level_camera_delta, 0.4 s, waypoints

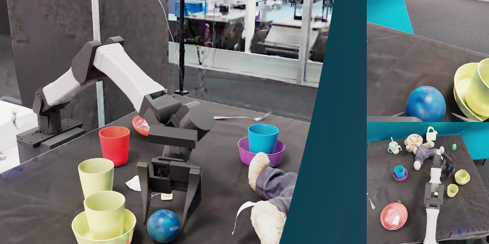R -37 540 843, -19 45 -87, -98 -6 18, 72. Camera 568, 0 37 93, 100 0 0

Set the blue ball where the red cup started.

R508506475496496495501
